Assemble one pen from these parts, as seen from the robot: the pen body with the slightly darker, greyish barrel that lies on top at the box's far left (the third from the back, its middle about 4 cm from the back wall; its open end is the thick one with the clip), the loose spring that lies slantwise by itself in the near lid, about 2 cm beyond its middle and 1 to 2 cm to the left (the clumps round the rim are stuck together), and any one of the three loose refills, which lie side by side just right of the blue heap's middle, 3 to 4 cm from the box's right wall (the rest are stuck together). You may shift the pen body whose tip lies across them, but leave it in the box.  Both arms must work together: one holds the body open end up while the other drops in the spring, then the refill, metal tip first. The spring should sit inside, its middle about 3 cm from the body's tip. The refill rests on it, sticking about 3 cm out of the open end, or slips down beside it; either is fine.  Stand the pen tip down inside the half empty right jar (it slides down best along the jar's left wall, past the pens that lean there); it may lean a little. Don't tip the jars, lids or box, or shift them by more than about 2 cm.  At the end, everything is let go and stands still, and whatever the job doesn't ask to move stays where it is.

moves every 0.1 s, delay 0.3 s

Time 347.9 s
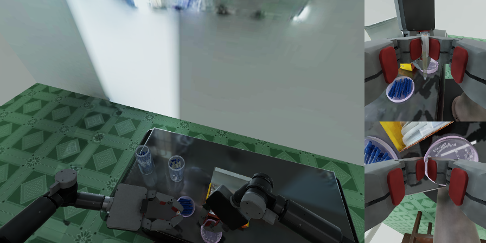C548 R526726297467594493567518428017e596622255 L500686297596528494494501400014e393622255 E500548

hold
hold
hold
hold
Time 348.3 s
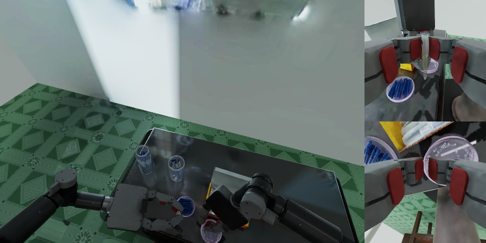C548 R526726297467594493567518428017e596622255 L500686297596528494494501400014e393622255 E500548

hold
R500501500500500500493
R500501500500500500494
hold
